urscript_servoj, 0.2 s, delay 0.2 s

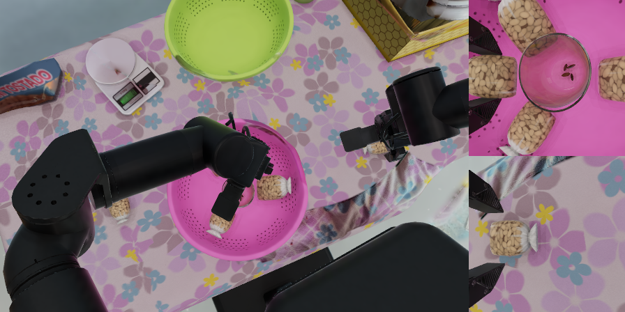R joints 86 -117 -38 -125 -42 62 9, 231 -393 54, -4 -24 -97, 99 -15 0, 71. L joints 101 165 67 -95 -60 -38 -46, 317 -45 75, 14 -18 -97, 77 64 -1, 58. Camera 196 57 951, 17 -7 -98, -38 -92 0
servoj([1.4972, -2.0496, -0.6674, -2.1772, -0.7322, 1.0842, 0.1586]) # right
rq_move(80) # right
servoj([1.7658, 2.8779, 1.1720, -1.6595, -1.0523, -0.6676, -0.7959]) # left
rq_move(111) # left

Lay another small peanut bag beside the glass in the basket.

servoj([1.5688, -2.0862, -0.6917, -2.1102, -0.7433, 1.0447, 0.1300]) # right
rq_move(79) # right
servoj([1.8258, 2.8981, 1.1647, -1.5923, -1.1239, -0.6671, -0.7571]) # left
rq_move(148) # left
